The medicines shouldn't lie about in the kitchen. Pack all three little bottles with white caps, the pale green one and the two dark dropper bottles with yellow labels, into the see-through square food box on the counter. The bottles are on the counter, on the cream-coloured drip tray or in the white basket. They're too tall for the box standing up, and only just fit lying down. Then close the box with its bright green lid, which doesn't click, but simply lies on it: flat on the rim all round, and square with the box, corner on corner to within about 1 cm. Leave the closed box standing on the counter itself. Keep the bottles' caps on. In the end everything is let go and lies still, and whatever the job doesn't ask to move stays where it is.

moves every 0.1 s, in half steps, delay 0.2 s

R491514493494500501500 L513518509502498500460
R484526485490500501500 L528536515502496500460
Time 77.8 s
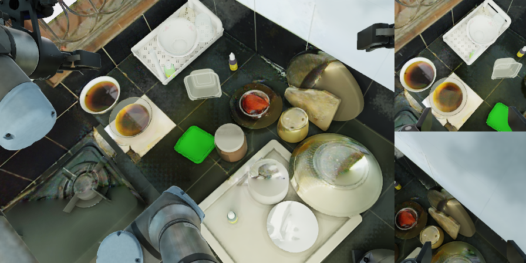C562 R566611338505587549600500491088 L414611350502586550600502494088

R478536480486500501500 L553572531506494501460
R476542476482500502500 L577602543508492501490
R480534482486500501500 L598628553510490503460
R487524487490500501500 L612646559512488503470
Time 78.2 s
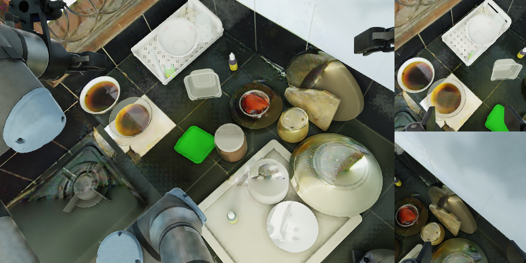C562 R564614336504589546600500491088 L418616353501586551600502496067

R491514493 L621658564514486503484
R496508496 L625664566514486503489
R498504498 L629666568514486503491
L629668566514486503500
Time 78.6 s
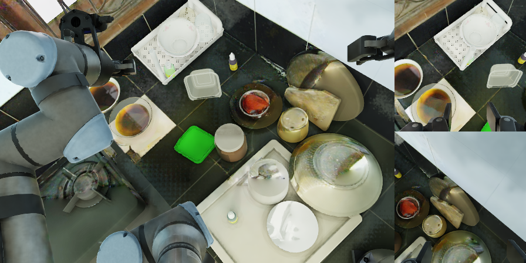C562 R563616335504591542600500491088 L430634361497583555600503501039

L631668565514486503500
L631668565514486503500
L631668565514486503500
L629668564514486503500
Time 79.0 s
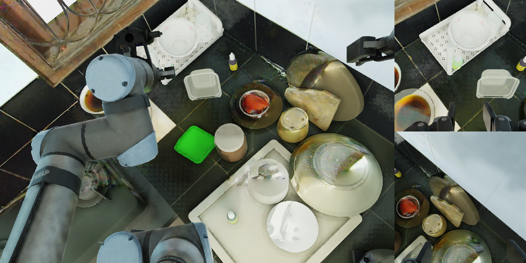C562 R563617335504591542600500491088 L446654369492580560600504507036

L629670564514486503500
L629670564514486503500
L623664560514486503500
L618654559514488503500
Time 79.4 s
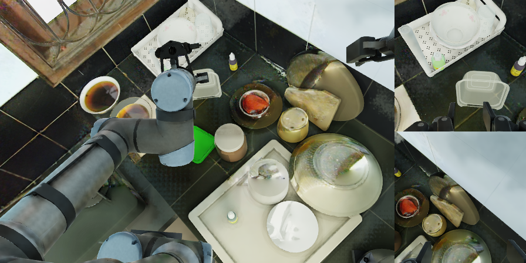C562 R563617335504591542600500491088 L461674378488576563599505513036

L597628551512490501500
L580606540510492501500
L553572527506494499500
L534544517
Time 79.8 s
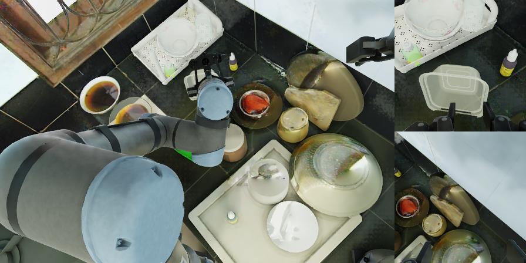C562 R563617335504591542600500491088 L474691384484573567598505518036

L519524508
L509510505
L504504504
hold
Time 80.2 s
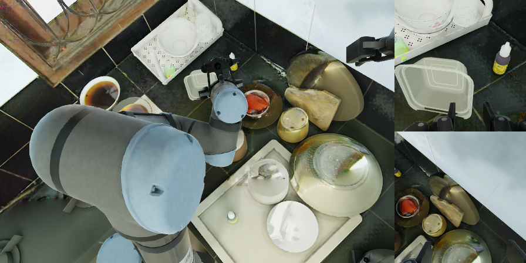C562 R563617335504591542600500491088 L478697386483572567598505520036

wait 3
L497512512502502500500
L493524527502504500500
L489534535
L488538539
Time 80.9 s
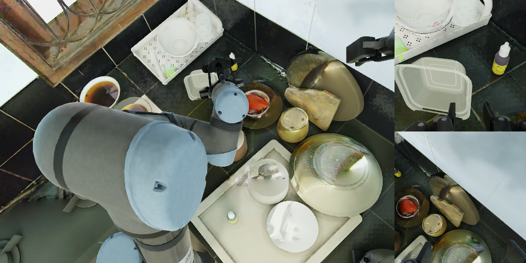C562 R563617335504591542600500491088 L478697387483571568598504520036

L488540541
L490540539
L490540537
L489538535
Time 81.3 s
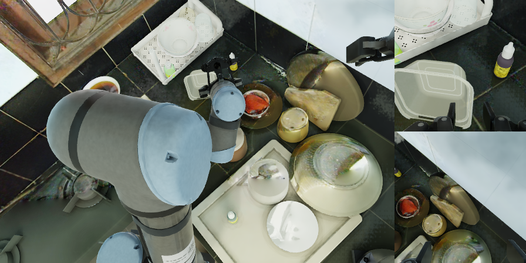C562 R563617335504591542600500491088 L477702392484571568598504519036

L493528527500502502464
L494520519500502502464
L497510510500502500464
L498506504
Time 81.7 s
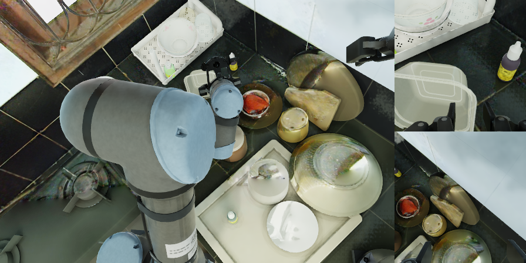C562 R563617335504591542600500491088 L476706396484571569598505518036

L498502502500500500471
L500502500500500500485
hold
hold
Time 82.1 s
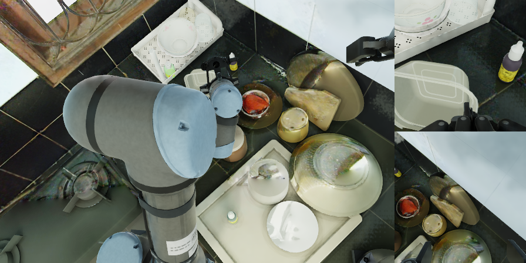C562 R563617335504591542600500491088 L476707397484571569598505518003

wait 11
L498488498496504502497
L498476496490508505497
L493476487472522517497
L490476481456534526497
L487482473439548536497
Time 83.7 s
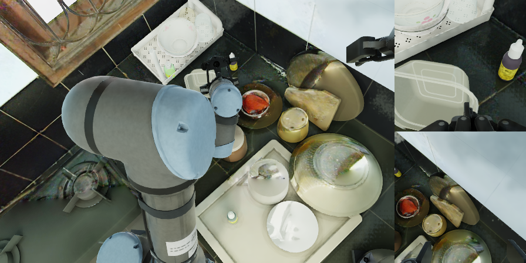C562 R563617335504591542600500491088 L475706396485573567599507515003

L487488467430556543497
L484492463422562546497
L484494461418564548497
L482498462416566548497
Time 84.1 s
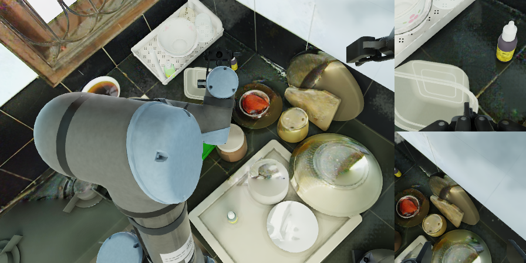C562 R563617335504591542600500491088 L474705392483586549597523492003

L482498460416566548497
L480500460416566548497
L482504460416566548497
L480508460416566548497
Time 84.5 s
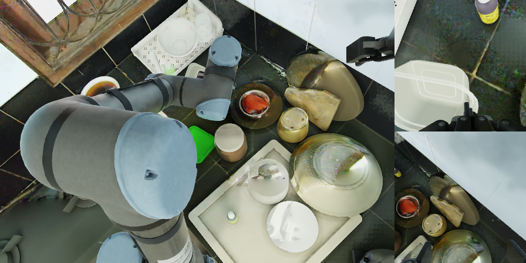C562 R563617335504591542600500491088 L472706388475594523584533457003

L480510462416564548497
L483510470428556541497
L487508475441546536497
L492504485460532524497
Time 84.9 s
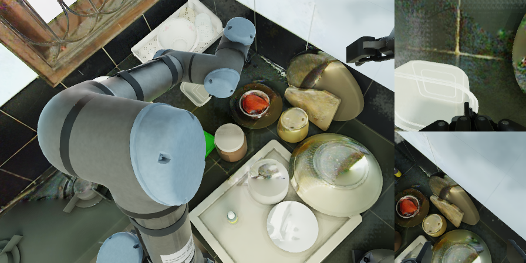C562 R563617335504591542600500491088 L470708382458591499562527426003

L495500492475520515497
L498498498487512507497
L498498502494506503497
L500498504
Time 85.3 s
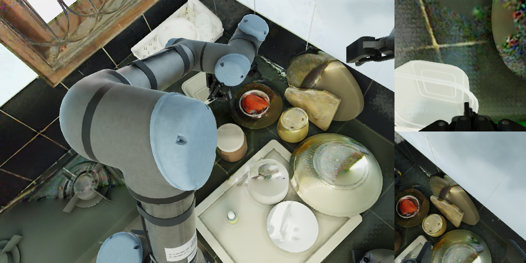C562 R563617335504591542600500491088 L469708380449586490549519415003

L500498504
L500498504
L500498504
L500498504
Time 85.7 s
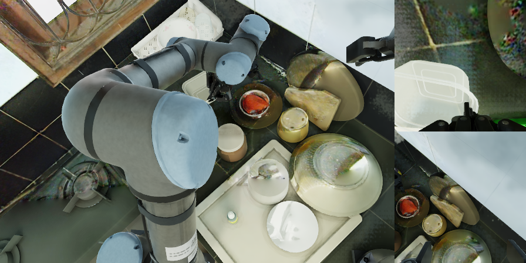C562 R563617335504591542600500491088 L469708380449585489548518414003

L500498504
L500498504
L500498504
L500498504
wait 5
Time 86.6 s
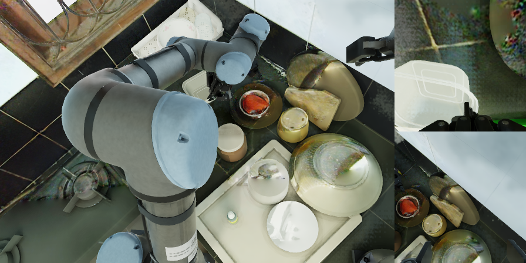C562 R563617335504591542600500491088 L469708381449585490548519414003

L502508496504496504497
L501514494507494507497
L501520494507494507497
L501524492505496506497
L501518494
L502514496
L502508496502498500527
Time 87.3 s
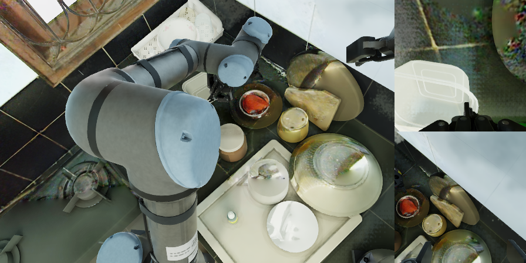C562 R563617335504591542600500491088 L469710380447584491549522416003

L500506498500500500527
L500504498500500500527
L500502498500500500527
L500502496500500500521
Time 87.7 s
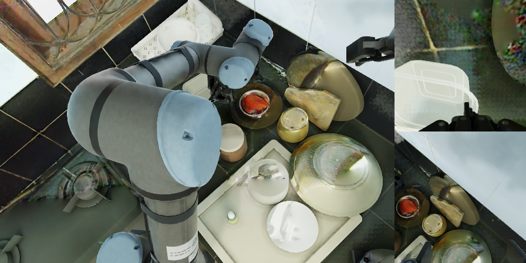C562 R563617335504591542600500491088 L469711380447584491550523416009

L500502496500500500507
L500502496
hold
hold
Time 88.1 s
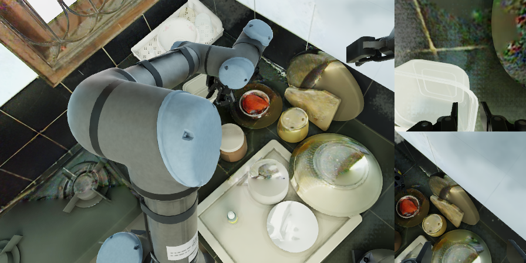C562 R563617335504591542600500491088 L469711380447584491550523416030

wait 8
L512476503
L525454506
L527430513500496500523
L528416521502494498523
L485422552507478493523
L444432580513462489523
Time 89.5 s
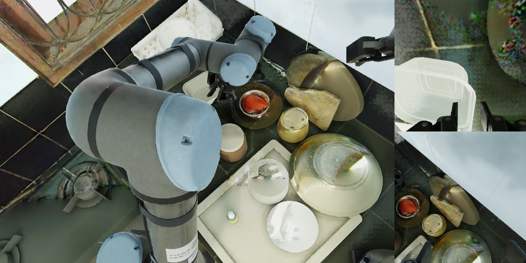C562 R563617335504591542600500491088 L471706381447584491550523417030

L398444611519446484516
L366454632522436480500
L346458646524430478500
L336464653526426477500
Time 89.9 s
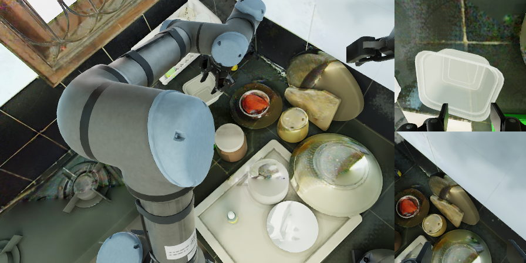C562 R563617335504591542600500491088 L464697391453587488564525427053

L338470649524428478500
L341474644524430480500
L378496609519446484500
L411518577513462489500
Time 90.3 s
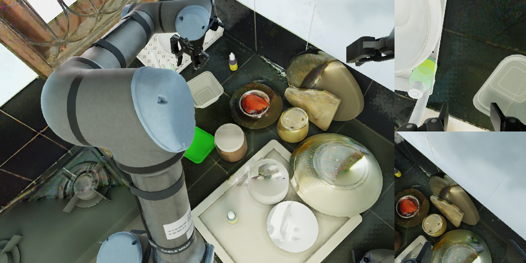C562 R563617335504591542600500491088 L446693409466593485585524453053

L446522546507478493500
L471522527504488496500
L485516514502494498500
L493510507
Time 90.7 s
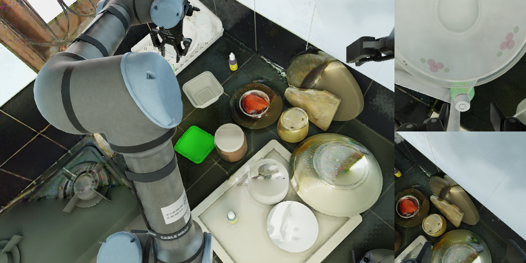C562 R563617335504591542600500491088 L435694417472595485592522467053

L494506505
L496504502
L498504502
L498504502
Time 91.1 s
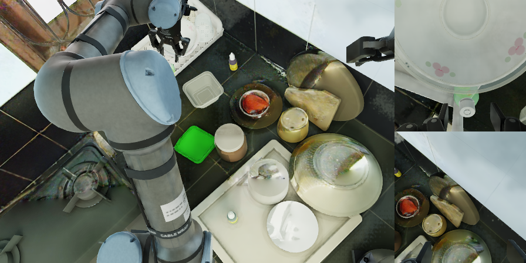C562 R563617335504591542600500491088 L435695418473595486592522469053

L498504502
L498504502
L498504502
hold
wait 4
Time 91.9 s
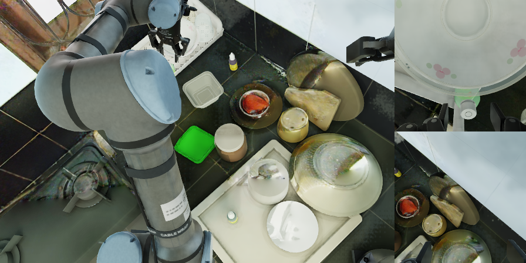C562 R563617335504591542600500491088 L434695419473595485592522469053

hold
L494520497
L487542495
L485554493
L483562492
L483560492
L483558490
L487544491498500500460
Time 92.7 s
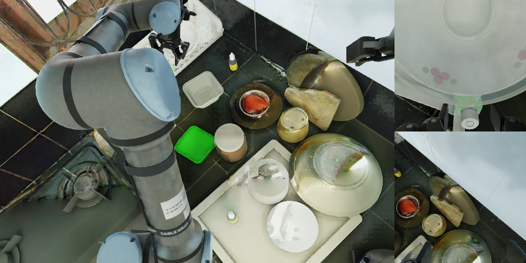C562 R563617335504591542600500491088 L433701418473595486592522469053

L491530493498500500460
L495518494498500500460
L498510496
L498506496500500500460
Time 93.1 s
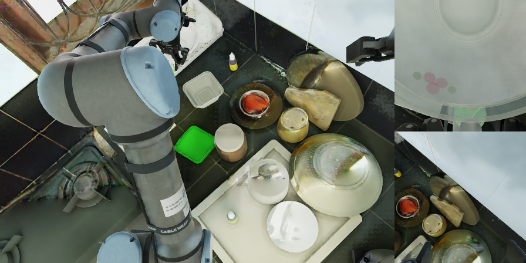C562 R563617335504591542600500491088 L431706418473595485593521469046

L498504498500500500468
L498502498500500500469
L498502498500500500469
L503478494
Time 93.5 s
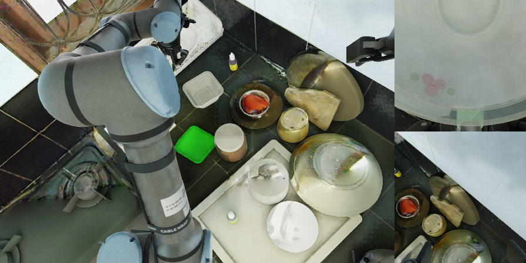C562 R563617335504591542600500491088 L431707417473595485592521469032

L507456489
L513432485
L520412482
L552412475512492499490
L581418466522486498490
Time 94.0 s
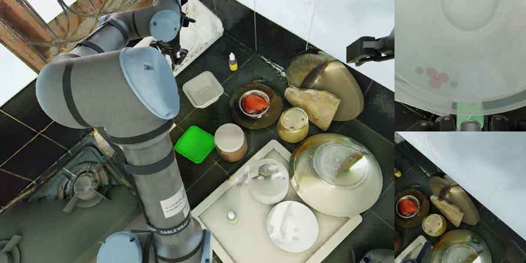C562 R563617335504591542600500491088 L432702416473595485592521468032

L602438454542474496490
L611456443560464494490
L604476431580452492490
L595490424595444489490
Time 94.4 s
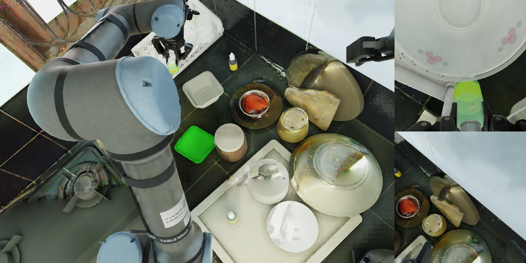C562 R563617335504591542600500491088 L441694412474596493595524478031

L586498417605438488490
L582502414611434487490
L574502412611434487490
L570502413609436487490
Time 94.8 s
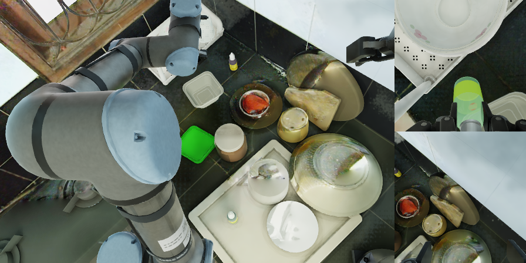C562 R563617335504591542600500491088 L452694403475593526597523510031

L557500426593446489490
L546498437577456490490
L530498455552470493490
L519498472532482495490
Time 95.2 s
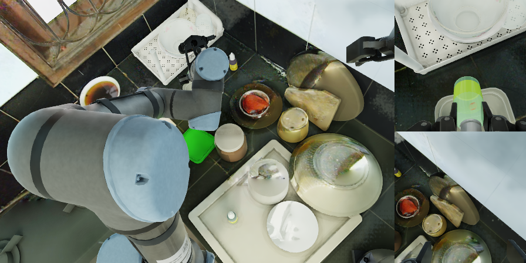C562 R563617335504591542600500491088 L460695394468577556591508541031

L510498483518490496490
L505498491508494497490
L504498496
hold
